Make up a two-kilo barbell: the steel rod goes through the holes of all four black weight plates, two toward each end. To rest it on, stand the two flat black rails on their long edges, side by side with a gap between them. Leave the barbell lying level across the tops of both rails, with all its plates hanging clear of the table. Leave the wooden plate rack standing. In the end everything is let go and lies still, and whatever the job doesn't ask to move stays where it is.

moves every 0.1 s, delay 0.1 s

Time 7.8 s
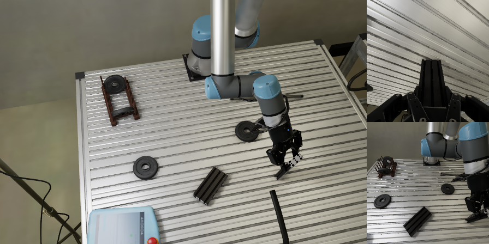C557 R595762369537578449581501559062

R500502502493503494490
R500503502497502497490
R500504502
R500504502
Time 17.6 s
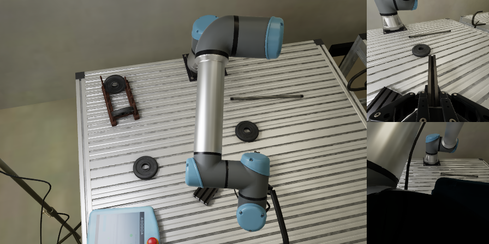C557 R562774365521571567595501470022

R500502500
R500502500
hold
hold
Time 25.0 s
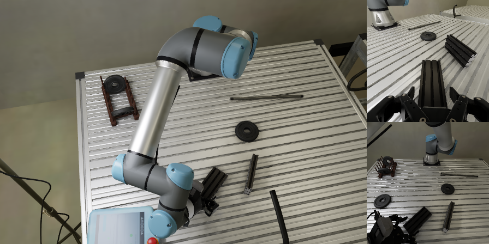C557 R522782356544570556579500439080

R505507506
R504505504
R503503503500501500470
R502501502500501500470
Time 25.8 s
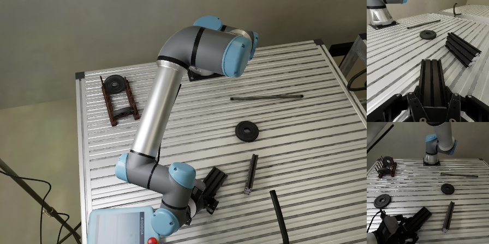C557 R524784358544570556579500438062

R500498500500500500489
R500498500500500500489
hold
hold
hold
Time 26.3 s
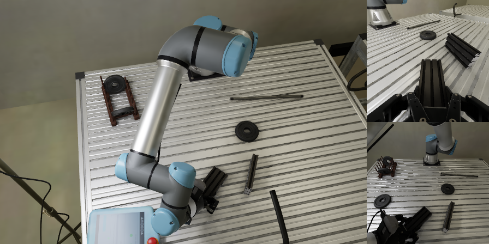C557 R524784358544570556579500438062

hold
R500493499493500505490
R499485499487500510490
R499479499481500515490
R499475499477500518490
R499474499475500519490
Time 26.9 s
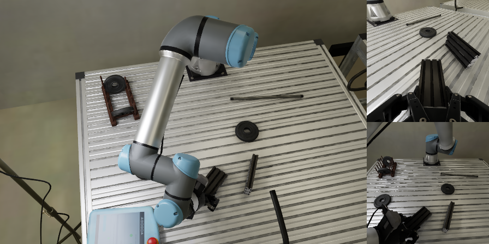C557 R524781357539578549578500438062

R499473499474500520490
R499473499473500520490
R499474498473500521490
R499475498473500521490
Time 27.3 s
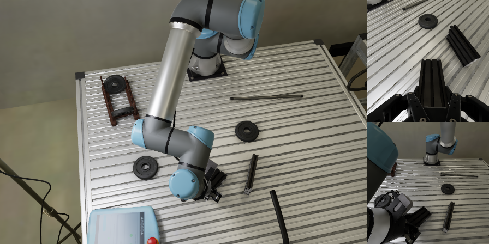C557 R523774357525592531578500438062

R499476498473500521490
R499477499473500521490
R499479499473500520490
R499482499473500520490
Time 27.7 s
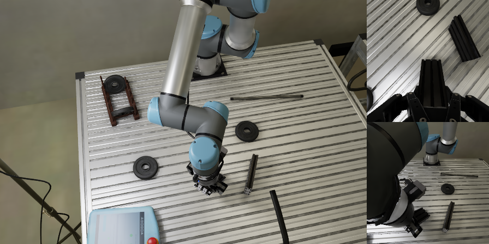C557 R523768356507599510578500438062

R499485499473500520490
R499487499473500520490
R499489499473500521490
R499491499473500521490
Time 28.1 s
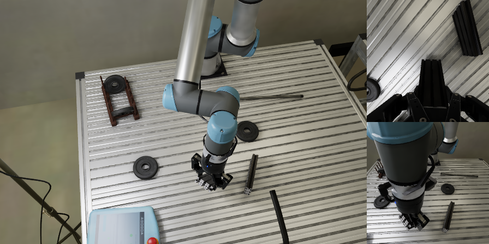C557 R522765356490599487578500438062

R499492499473500521490
R499494499473500520490
R499496499473500520490
R499498500473500520490
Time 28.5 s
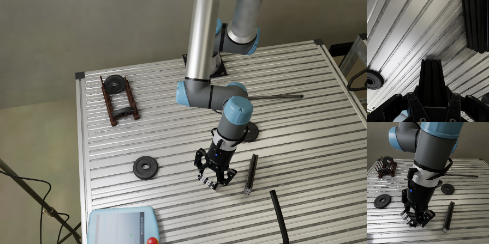C557 R522763355473590466579500438062

R499501500473500520490
R500502501479500516490
R500503502486500511490
R501504503492500506490
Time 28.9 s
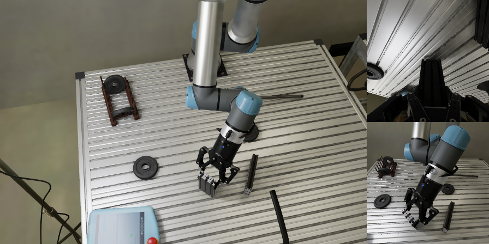C557 R522762354459575448578500438062

R501504502496500503490
R500505502
R500505501
R500505501
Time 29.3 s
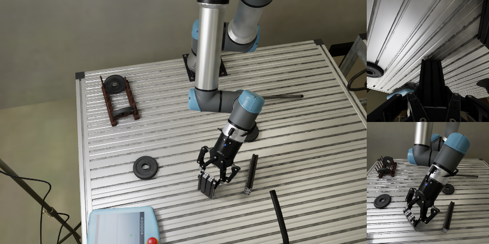C557 R522762355456571444578499438062

R500504501
R500503501501500500519
R500503501501500500519
R500503501501500500519
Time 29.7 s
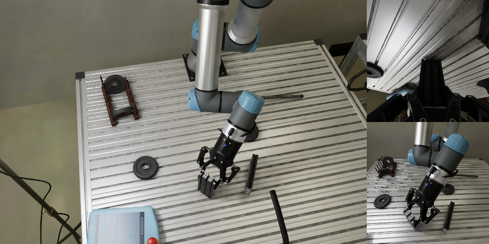C557 R522763355456571444578499438062

R500502501501500500519
R500502501500500500508
hold
hold
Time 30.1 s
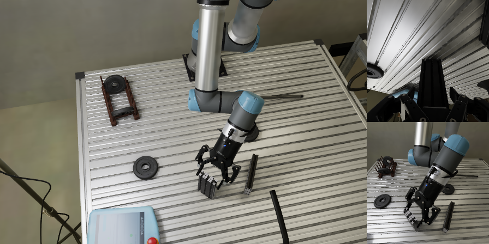C557 R522763355456571445578500438080

hold
hold
hold
hold
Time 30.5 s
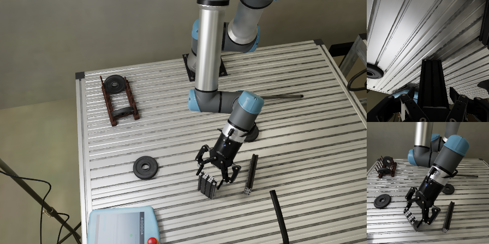C557 R522764355456571444578500438080

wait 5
R501500499501492500500
R501500498500483500500
R500500498500476500500
R500499498500471501500
